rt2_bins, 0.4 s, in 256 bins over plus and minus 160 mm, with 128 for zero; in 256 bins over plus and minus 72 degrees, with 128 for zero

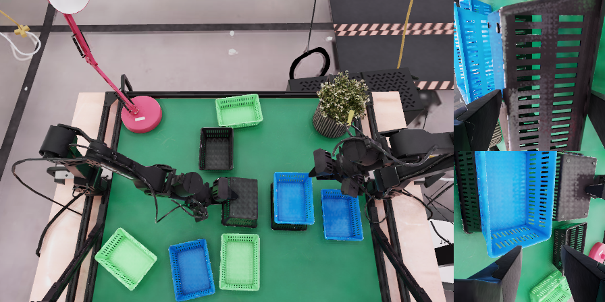R -13 -222 194, -3 65 -76, 0 76 65, 30. L -51 21 83, -2 -82 -58, -2 58 -82, 63. Camera -310 -11 1049, 40 4 -92, 2 -100 -3

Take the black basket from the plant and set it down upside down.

0 128 128 128 128 128 128 152 128 128 121 128 127 127 96
